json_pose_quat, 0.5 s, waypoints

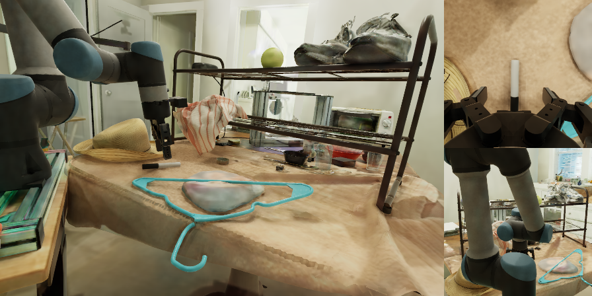R 352 2 48, 17 0 -98, 0 -100 0, 85. Camera 183 -666 232, 47 85 -23, 88 -46 8
{"arm": {"position": [0.352, 0.002, 0.048], "rotation": [0.000, -0.996, 0.002, -0.087], "gripper": 0.085}}

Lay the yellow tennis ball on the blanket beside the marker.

{"arm": {"position": [0.474, -0.052, 0.201], "rotation": [0.002, -0.986, 0.002, -0.166]}}
